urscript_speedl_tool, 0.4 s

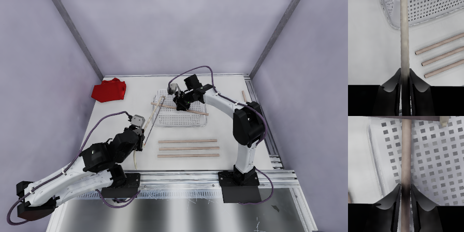R 11 736 495, -68 71 17, 24 -1 97, 14. L -162 658 278, 29 56 78, 94 0 -35, 10. Camera 860, -1 86 51, 100 2 0

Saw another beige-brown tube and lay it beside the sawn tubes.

speedl(in_tool([0.000, 0.000, 0.000, 0.00, 0.00, 0.00]), a=5) # right
rq_move(255) # right
speedl(in_tool([0.095, 0.031, 0.113, 0.13, 0.04, -0.10]), a=5) # left
rq_move(255) # left
